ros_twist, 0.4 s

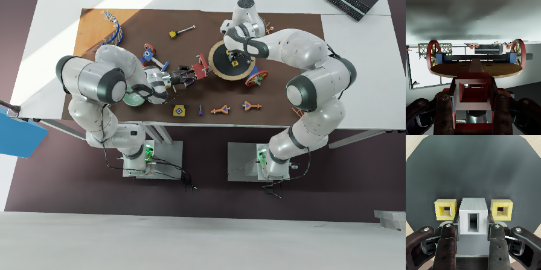R 518 -137 121, -1 0 -100, 91 41 0, 33. L 423 66 73, 39 -89 -23, 92 39 2, 41. Camera -219 11 1142, 25 1 -97, 3 -100 0

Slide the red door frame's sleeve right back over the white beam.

right_twist: {linear: {x: 0.000, y: 0.000, z: 0.000}, angular: {x: 0.00, y: 0.00, z: 0.00}}
right_gripper: {position: 0.000}
left_twist: {linear: {x: 0.001, y: 0.000, z: 0.001}, angular: {x: 0.00, y: 0.00, z: 0.00}}
left_gripper: {position: 0.001}
